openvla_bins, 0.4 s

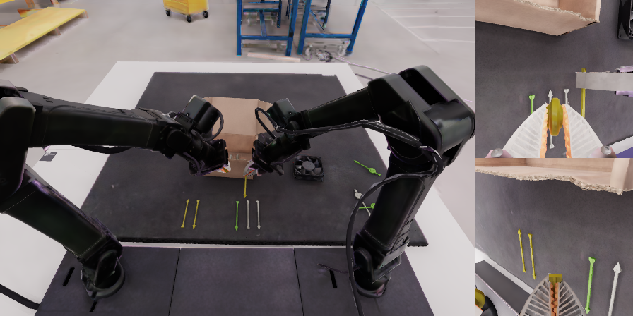R 28 42 722, -67 52 53, 74 51 43, 2. L -33 27 682, 47 34 81, 87 -30 -38, 9. Camera 629, 0 -72 -69

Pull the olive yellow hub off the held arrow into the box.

122 162 124 140 163 102 0 126 95 160 131 111 148 0
